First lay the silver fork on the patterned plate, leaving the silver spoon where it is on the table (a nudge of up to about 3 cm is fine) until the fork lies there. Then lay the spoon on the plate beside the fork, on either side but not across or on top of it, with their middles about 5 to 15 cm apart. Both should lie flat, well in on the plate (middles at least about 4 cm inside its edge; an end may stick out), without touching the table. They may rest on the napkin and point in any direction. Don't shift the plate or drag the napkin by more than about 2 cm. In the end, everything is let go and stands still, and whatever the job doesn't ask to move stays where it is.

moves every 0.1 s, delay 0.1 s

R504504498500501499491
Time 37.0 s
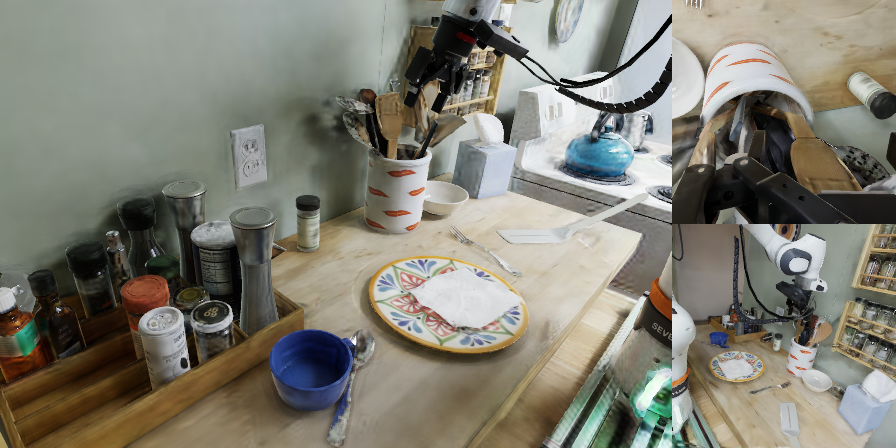C528 R543550460470595501427478435089e629459364

R508508495500501498491
R520518488499503496485
R531527482500504494492
R546537475500506492485
R555542470501507491491
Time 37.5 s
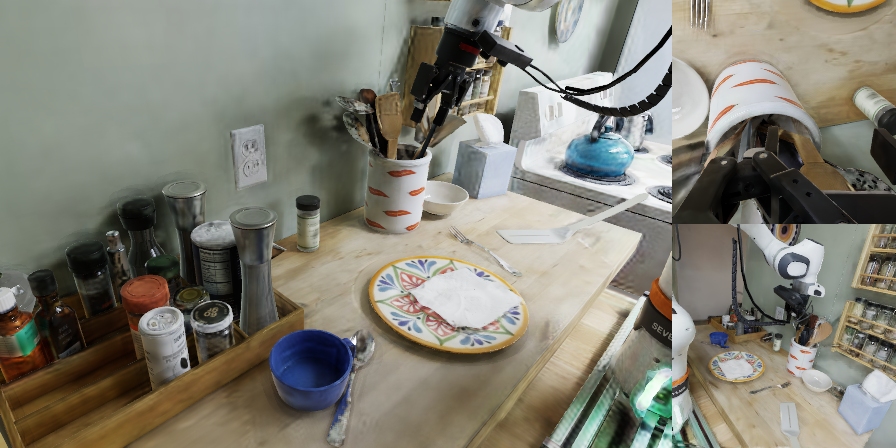C528 R548557457474596499425479437070e630459363

R559546467502508490484
R560548467502508490491
R557553474502508489485
R554557482502508489492
R550560492502508490485
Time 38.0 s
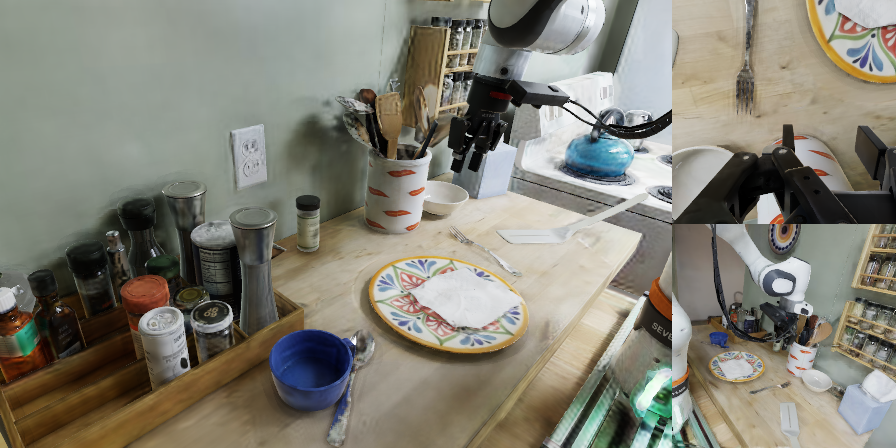C528 R570578446488599498418489445044e632460358

R546562499502508490492
R536560503502507491493
R527557505502505492500
R515549506501504494500
R508543506501502496500
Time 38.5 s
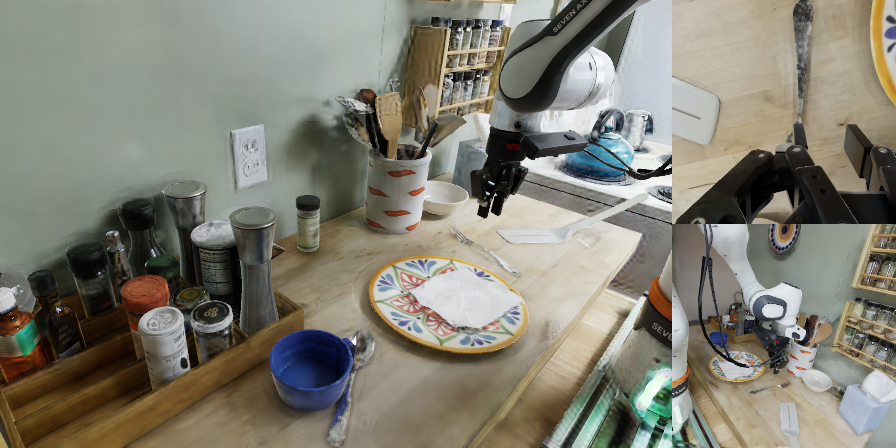C528 R583599445498600498413497451035e627459365

R503533506501501497500
R502525506
R500517505
R499511506
R498506506
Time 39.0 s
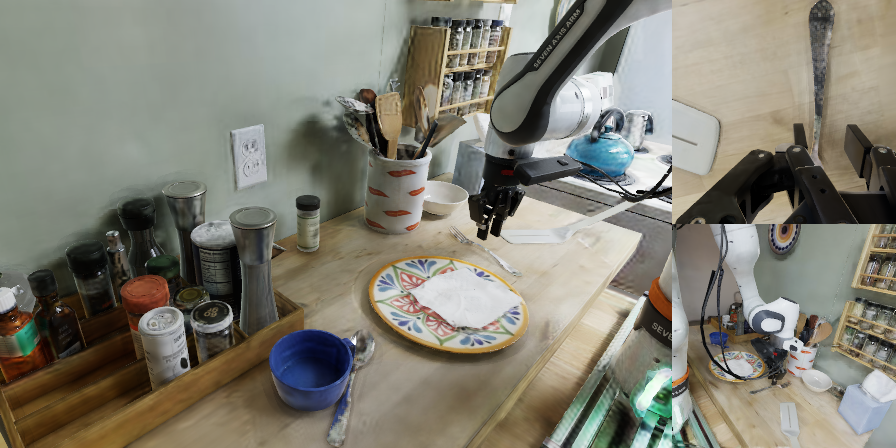C528 R585609445500600498413499451035e620460373

R498503506
R498501506
R498500506
R498500505
R499500503
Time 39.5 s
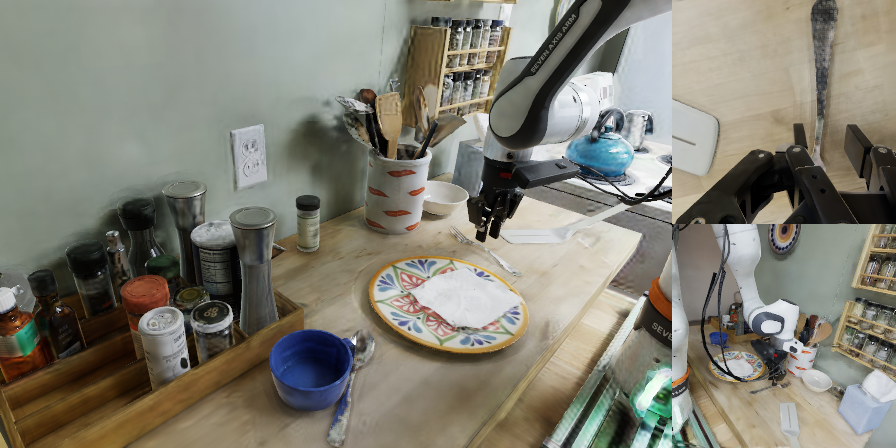C528 R584610446500600499413500451035e619460375

R500500502
hold
hold
hold
hold
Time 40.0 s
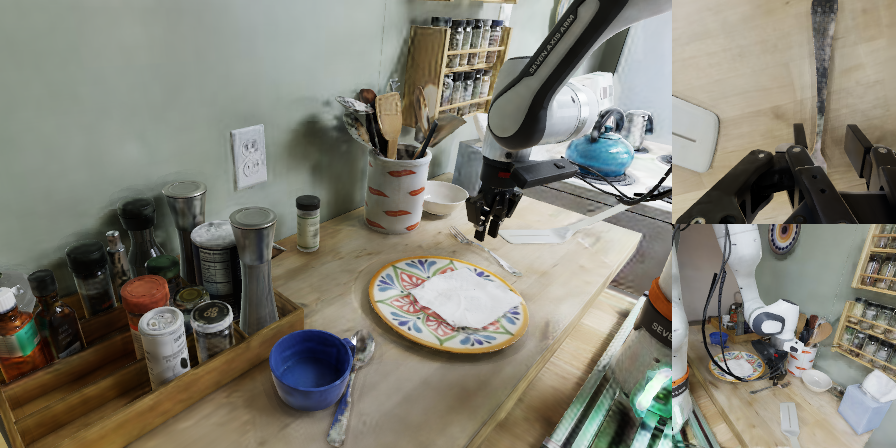C528 R584610446500600499412500452035e619460375

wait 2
R502501497
R503502495
R503502494
R503505494
R503508493501499500500
R503508494
R503510494
R503510495
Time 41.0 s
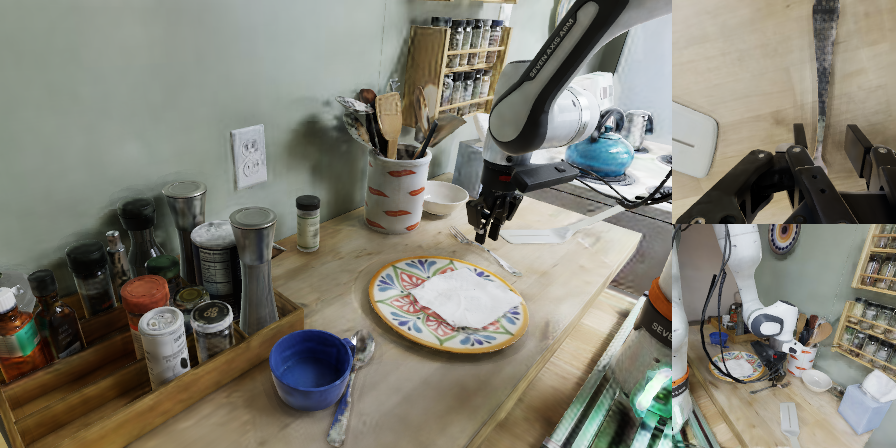C528 R584611445500600500412500452035e618460376

R502509496
R502509496
R501509496
R501508496
R501508496
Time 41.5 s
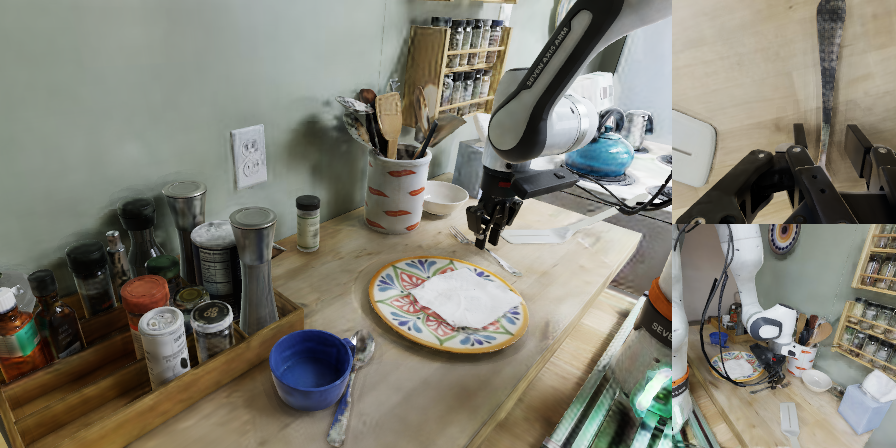C528 R585614445501600500413501452035e616461379

R500507496
R500506496
R500505496
R500505496
R499504496
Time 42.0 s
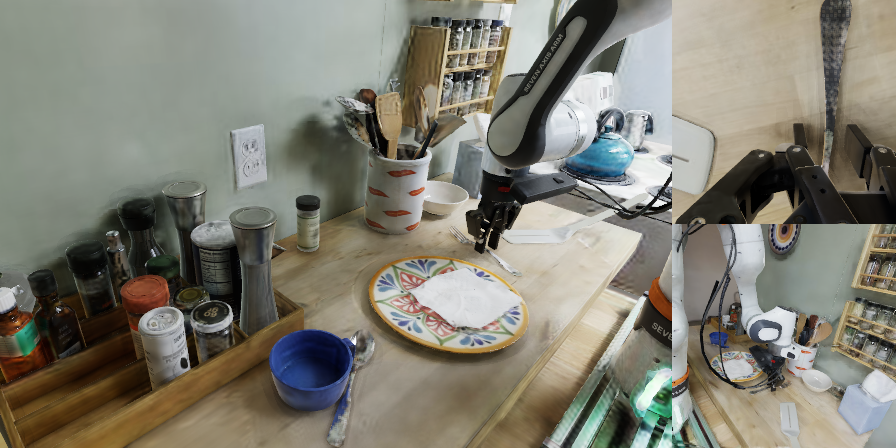C528 R585616445501600500413501451035e615461381

R499504496
R499504496
R499505496
R499505496
R499505496
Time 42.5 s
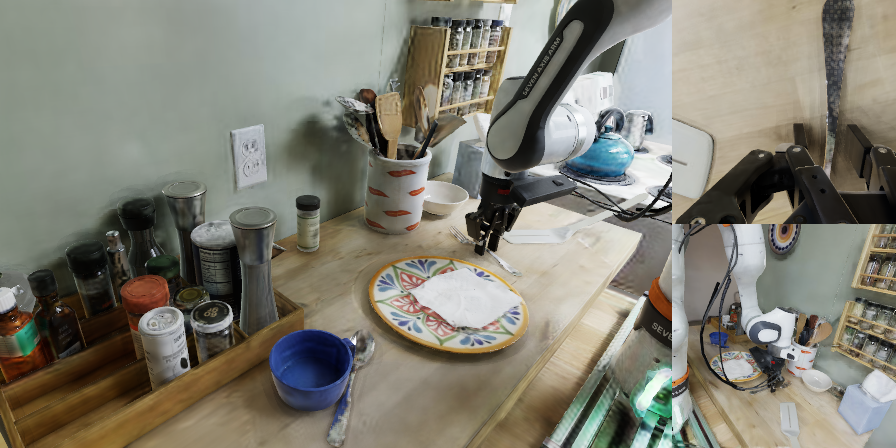C528 R585618445501600500413501451035e614462382

R499505496
R499505496
R499505496
R500500500500500500500
hold
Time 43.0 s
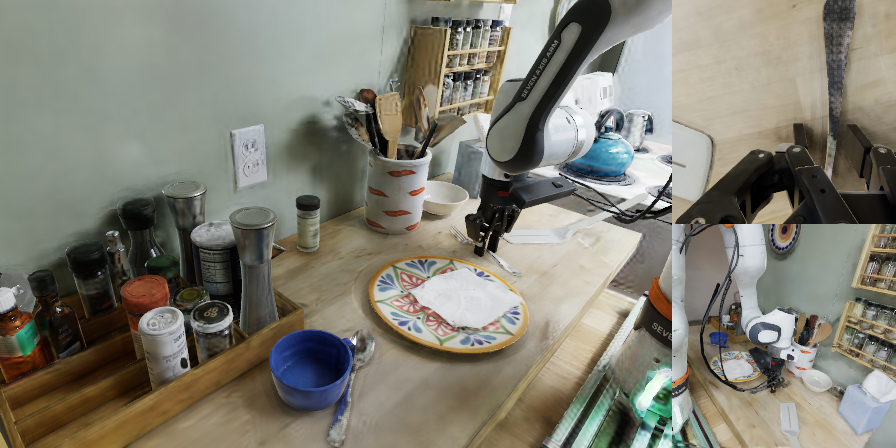C528 R585618445501600501412501452035e614462383

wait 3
R500499500
R500499500500500500464
R500499500500500500464
R500499500500500500468
R501500499500500500477
R501500498500500500487
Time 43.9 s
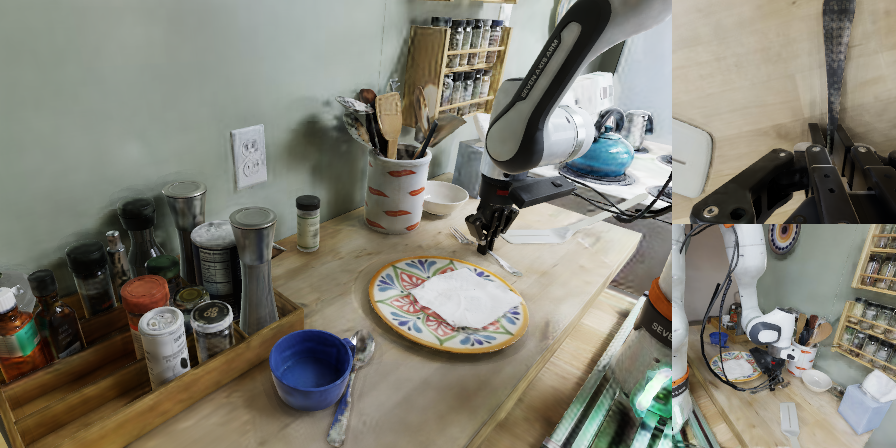C528 R585618446501600501413501452006e614462383

R501500498500500500493
R500500498500500500494
R500500498500500500494
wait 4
R500493498
R500486498
R501472498
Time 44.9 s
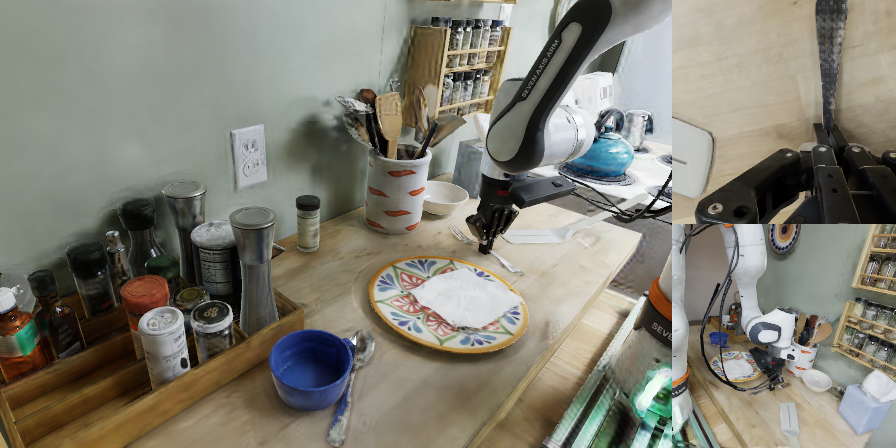C528 R585618446501600501413502451006e615461381

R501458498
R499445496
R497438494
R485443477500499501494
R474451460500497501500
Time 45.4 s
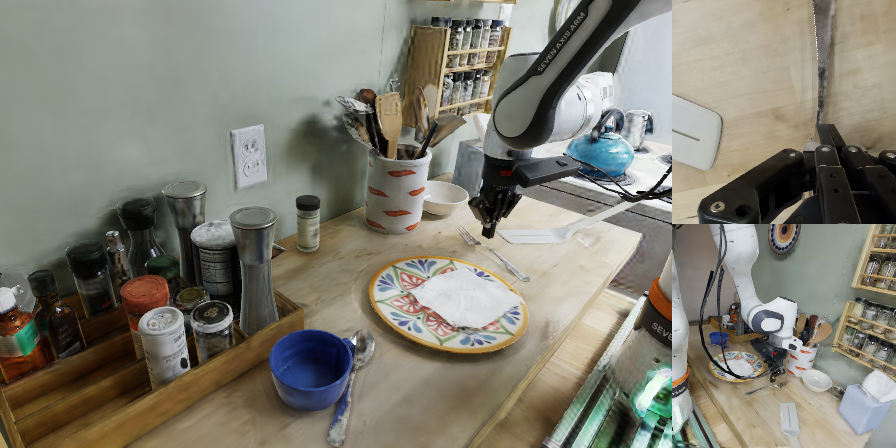C528 R584606445502600501413502451001e621460371

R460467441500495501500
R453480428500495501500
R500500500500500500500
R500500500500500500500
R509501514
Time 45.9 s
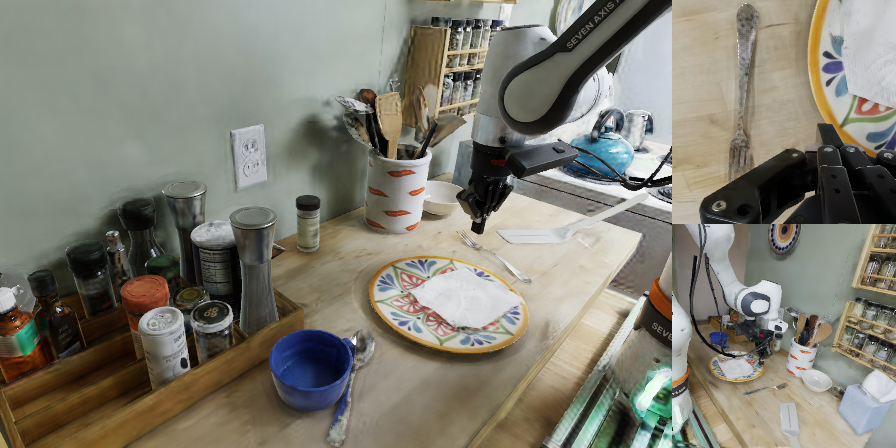C528 R574598431501600501415502448000e630459357

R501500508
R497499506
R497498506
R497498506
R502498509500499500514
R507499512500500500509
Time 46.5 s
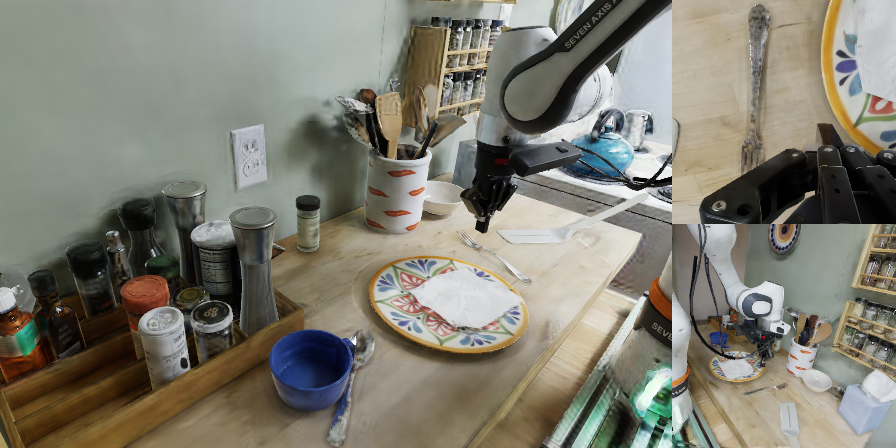C528 R575598432502600502415502448003e629459358

R521500519499502501517
R532500524499504501508
R535508526499505501517
R534516524499505501510
R522525516499504501514
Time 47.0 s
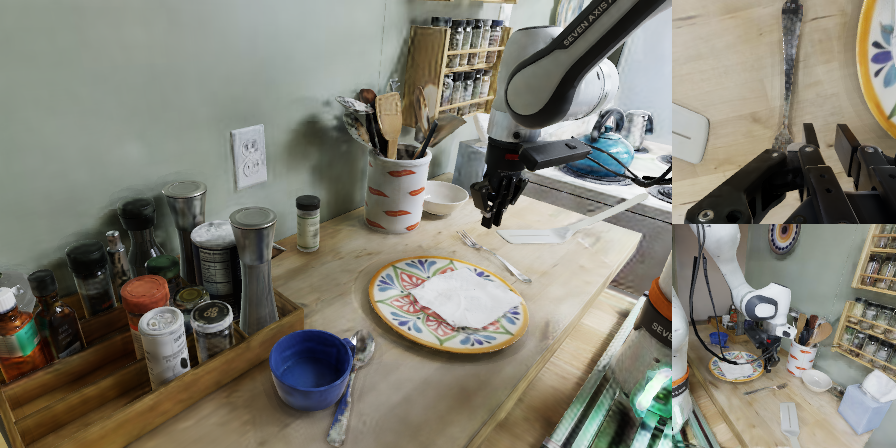C528 R582598439501600501413501451025e628459360

R512530509499504500506
R505528504499503500505
R502523502
R501517501
R500511501
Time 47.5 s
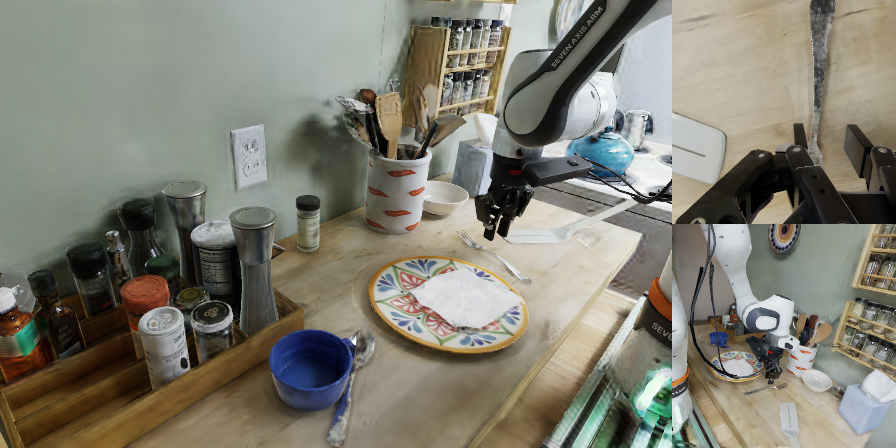C528 R587608441501600500411501454035e623459368

R500506501
R499503501
hold
hold
hold
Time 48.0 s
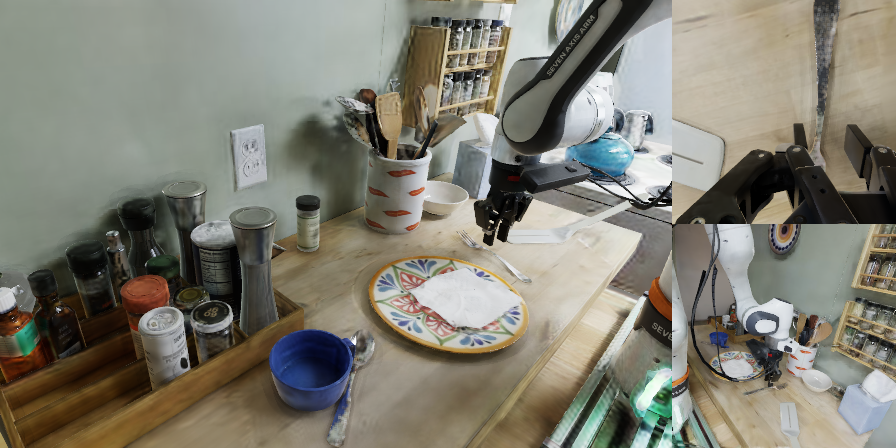C528 R587609441501600500411501454035e622459371

hold
hold
hold
hold
hold
hold
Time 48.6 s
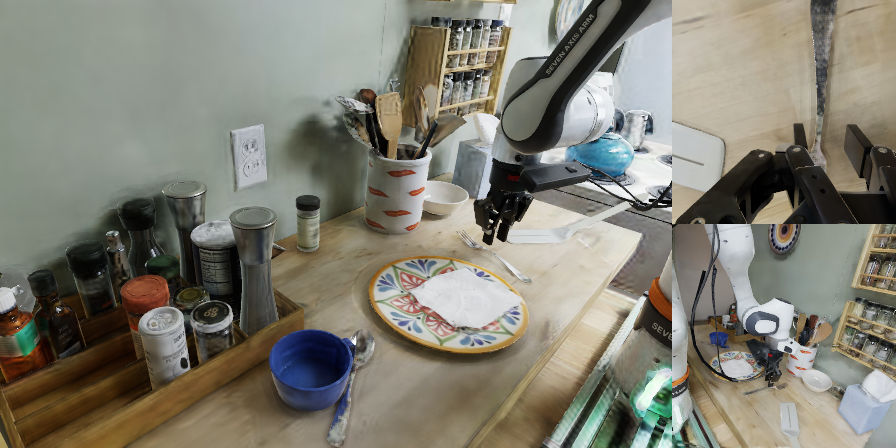C528 R587609442500600500410500456035e622459371

hold
hold
hold
R501506498
R502511496
R503517495500501501500
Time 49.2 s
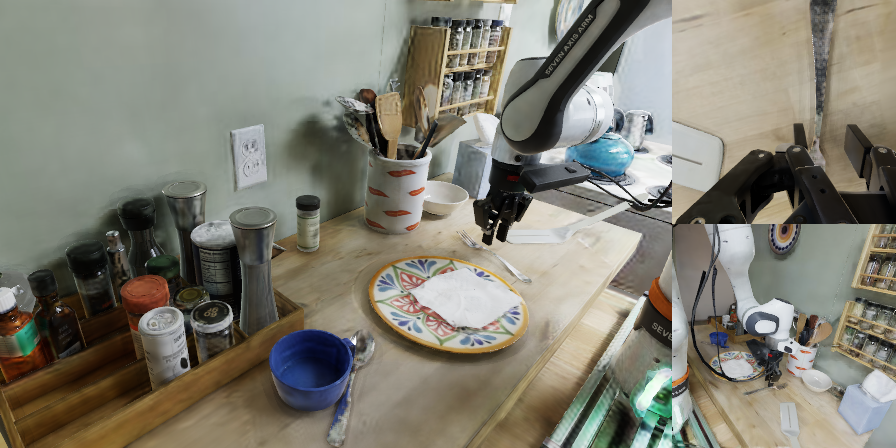C528 R587610442500600500411500455035e621459372

R503520494
R503519495
R502515495
R501511496
R501508497
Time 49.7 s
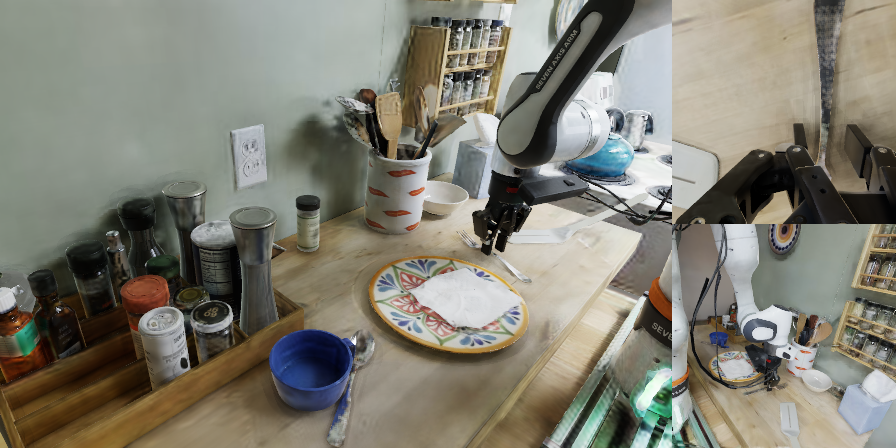C528 R587616441499600500410499456035e618460377

R501505497
R501503497
R501501497
R500500498
R500500498
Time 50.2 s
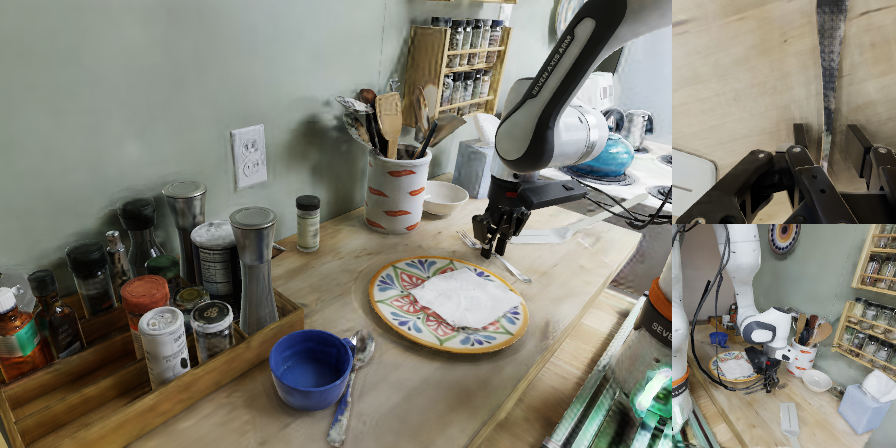C528 R587617441499600500410499456035e616461379

R500500498
R500500498
R501500498
R501500498
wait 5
R500499500500500500465
R500499500500500500465
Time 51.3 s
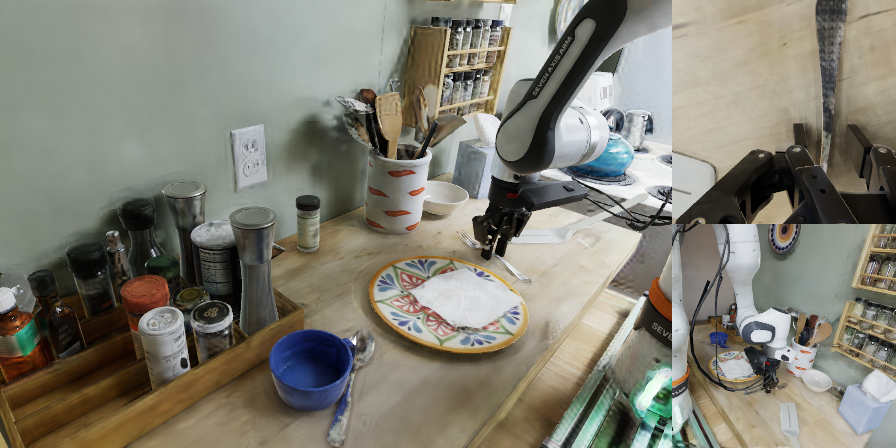C528 R587618440499600500410499456033e616461379

R500499500500500500468
R500499500500500500478
R500499500500500500487
R500499500500500500493
R500499500500500500494
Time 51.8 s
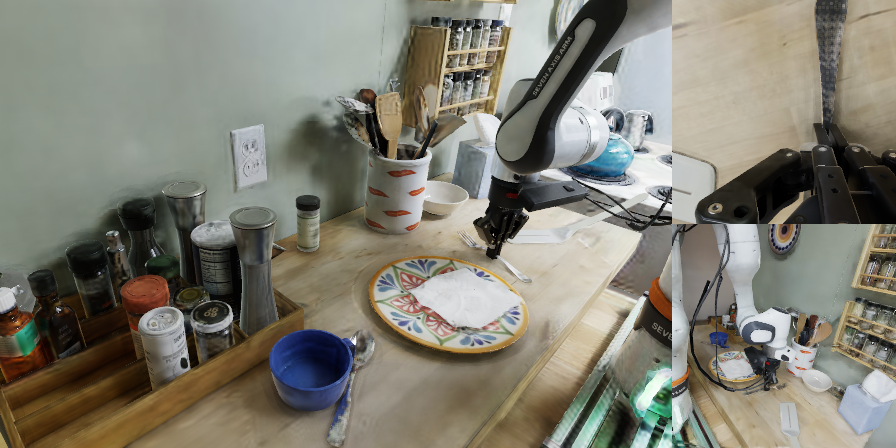C528 R587617441499600500410499456006e617461378

R500499500500500500494
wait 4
R500492499
R500486499
R501473499
R502462497
R501453495
R499447493
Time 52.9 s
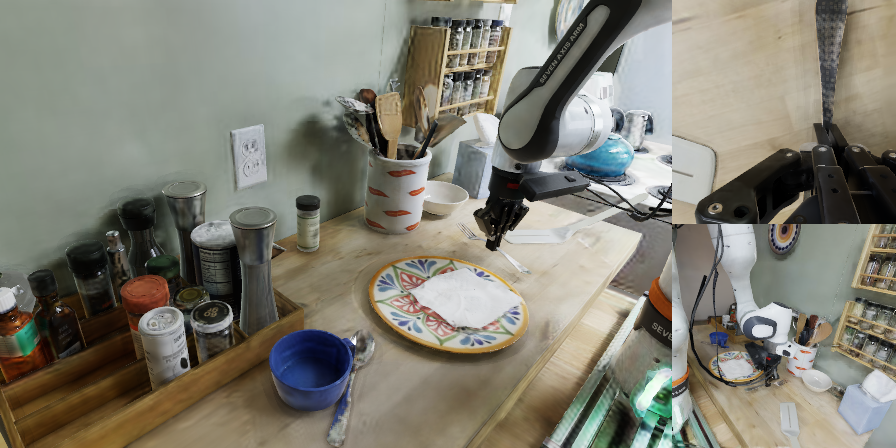C528 R586611441498600500411498455006e621460372

R486451479500499498494
R474458466501497498494
R460473451501496497494
R451486439501495497494
R447496434500495498494
